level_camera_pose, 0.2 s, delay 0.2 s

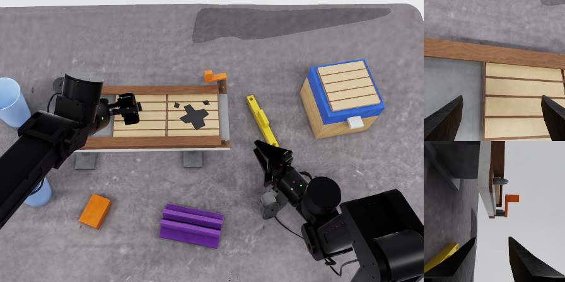R 135 827 382, -60 7 80, -4 -100 5, 31. L -177 778 448, 19 74 65, 96 -26 2, 71. Camera 928, 3 90 43, 100 -4 0
R534707346440507580496400505031 L456695362519574565596474502071

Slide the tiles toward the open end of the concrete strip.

R534707346440507580496400506032 L457702362519574564596474502072
